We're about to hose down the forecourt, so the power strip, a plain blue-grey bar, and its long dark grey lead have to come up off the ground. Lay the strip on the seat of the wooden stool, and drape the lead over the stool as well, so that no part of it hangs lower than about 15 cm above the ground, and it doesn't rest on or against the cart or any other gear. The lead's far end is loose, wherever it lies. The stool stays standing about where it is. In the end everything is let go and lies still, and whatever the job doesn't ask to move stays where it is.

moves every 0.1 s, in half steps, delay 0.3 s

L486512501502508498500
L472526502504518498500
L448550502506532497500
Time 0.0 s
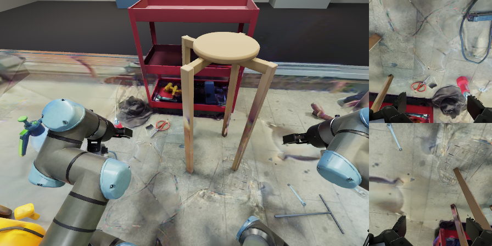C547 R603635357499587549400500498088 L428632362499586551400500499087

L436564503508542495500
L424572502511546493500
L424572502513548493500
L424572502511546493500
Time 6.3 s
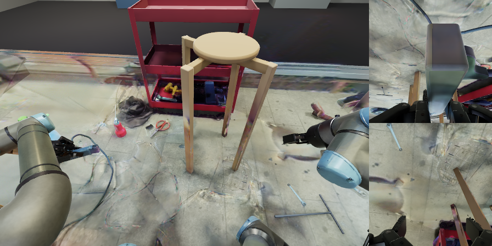C547 R603635357499587549400500498088 L378657362574561527466500594024

L552360522500484500490
L554360523500484500490
L556360523500484500490
L558360523502482500490
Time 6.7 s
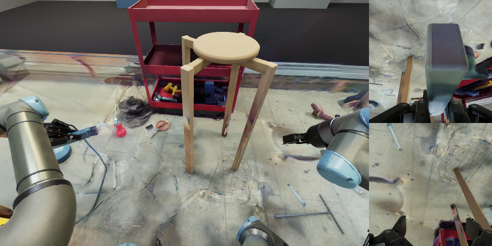C547 R603635357499587549400500498088 L385631366571561534456500590024

L558362523502482500490
L558362523502484500490
L556360523500484500490
L556360523500484500490
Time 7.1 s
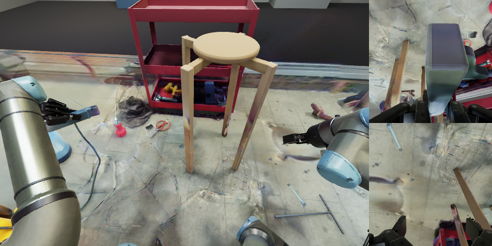C547 R603635357499587549400500498088 L395607371567562542447500585024

L556362521500482500490
L558362521500484502490
L558362521500484502490
L556362523500484500490
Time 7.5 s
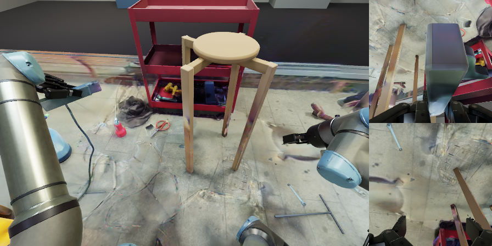C547 R603635357499587549400500498088 L405582375562561549438500579024

L545390520500486498490
L537414515500490500490
L519458508
L510482505
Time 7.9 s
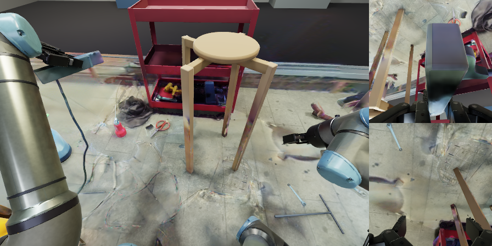C547 R603635357499587549400500498088 L415557378557562555430500572024

hold
hold
hold
hold
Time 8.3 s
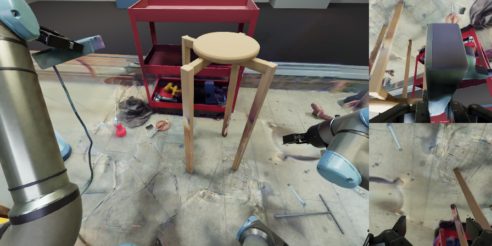C547 R603635357499587549400500498088 L419549380555562556428500570024

hold
hold
hold
hold
